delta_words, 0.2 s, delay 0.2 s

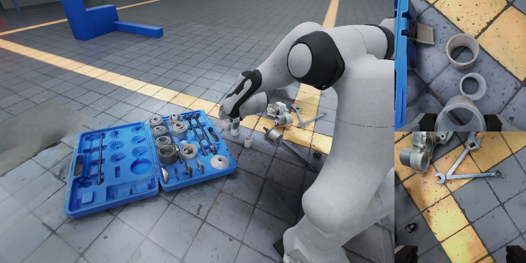R 746 447 829, -1 100 -1, 88 1 47, 78. L 200 629 814, -4 98 20, 97 0 23, 42. Camera 759, 0 66 75, 100 0 0

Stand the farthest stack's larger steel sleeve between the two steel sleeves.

L right 37 down 29 near 11 tipaway 0 close 6
